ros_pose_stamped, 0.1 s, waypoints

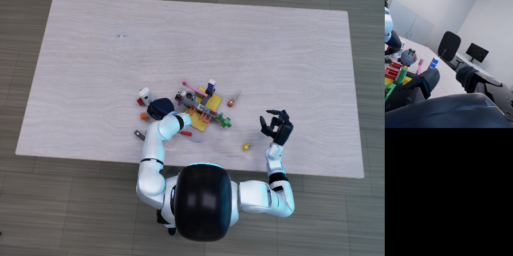R 280 -230 190, 63 77 13, 63 -60 50, 22, tips -17 75 127, -15 104 125, -51 51 53. L 312 183 29, -14 46 -88, 96 29 -1, 17, tips 1 71 125, 2 95 130, 43 43 56. Camera 31 27 996, 23 1 -97, 3 -100 0
right_pose: {position: {x: 0.2799, y: -0.2302, z: 0.1899}, orientation: {x: -0.503, y: -0.428, z: -0.739, w: 0.135}}
right_gripper: {position: 0.0221}
right_thumb: {thumb_x: -0.0167, thumb_y: 0.0748, thumb_z: 0.1268}
right_index: {index_x: -0.0153, index_y: 0.1039, index_z: 0.1248}
right_middle: {middle_x: -0.0513, middle_y: 0.0509, middle_z: 0.0535}
left_pose: {position: {x: 0.3122, y: 0.1832, z: 0.0293}, orientation: {x: -0.578, y: -0.777, z: -0.145, w: 0.201}}
left_gripper: {position: 0.0169}
left_thumb: {thumb_x: 0.0011, thumb_y: 0.0709, thumb_z: 0.1251}
left_index: {index_x: 0.0024, index_y: 0.0947, index_z: 0.1303}
left_middle: {middle_x: 0.0427, middle_y: 0.0425, middle_z: 0.0564}

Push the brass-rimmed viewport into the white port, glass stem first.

right_pose: {position: {x: 0.2798, y: -0.2301, z: 0.1896}, orientation: {x: -0.501, y: -0.429, z: -0.739, w: 0.134}}
right_gripper: {position: 0.0273}
right_thumb: {thumb_x: -0.0164, thumb_y: 0.0761, thumb_z: 0.1266}
right_index: {index_x: -0.0151, index_y: 0.1033, index_z: 0.1246}
right_middle: {middle_x: -0.0513, middle_y: 0.0509, middle_z: 0.0534}
left_pose: {position: {x: 0.3122, y: 0.1832, z: 0.0793}, orientation: {x: -0.575, y: -0.780, z: -0.154, w: 0.195}}
left_gripper: {position: 0.0000}
left_middle: {middle_x: 0.0427, middle_y: 0.0425, middle_z: 0.0563}
